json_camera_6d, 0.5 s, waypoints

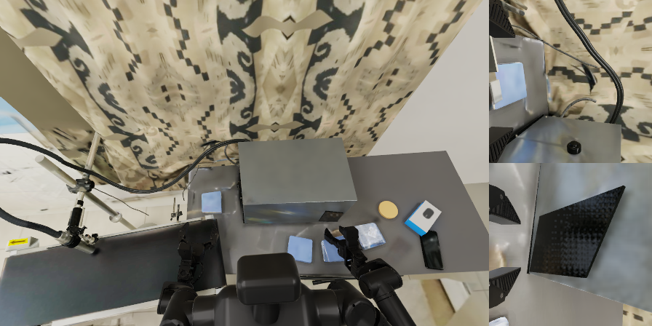R 416 314 1242, -9 -26 96, 99 -14 6, 58. L -189 258 1181, 10 -70 71, 100 7 -7, 108. Camera 1298, -2 -49 -87
{"right": {"position": [0.416, 0.314, 1.242], "rotation": [-0.122, -0.954, -0.275, 0.988, -0.142, 0.055], "gripper": 0.058}, "left": {"position": [-0.189, 0.258, 1.181], "rotation": [0.002, -0.710, -0.704, 0.995, 0.071, -0.069], "gripper": 0.108}}

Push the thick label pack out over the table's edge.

{"right": {"position": [0.417, 0.341, 1.227], "rotation": [-0.115, -0.956, -0.272, 0.989, -0.135, 0.056], "gripper": 0.056}, "left": {"position": [-0.189, 0.258, 1.181], "rotation": [0.002, -0.710, -0.704, 0.995, 0.071, -0.069], "gripper": 0.108}}
